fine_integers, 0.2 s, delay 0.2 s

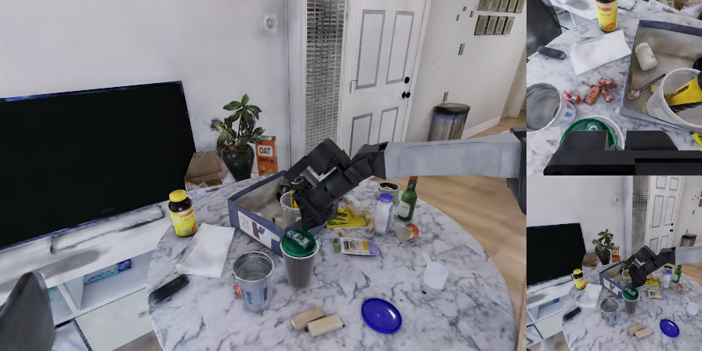R 582 152 156, 64 16 -75, 25 -97 1, 1. Camera 255 596 572, 67 -61 -43, -70 -72 -6
58231,15216,15561,-28388,-3713,-10813,56

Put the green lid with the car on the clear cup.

58829,15371,14473,-28186,-3762,-10947,0
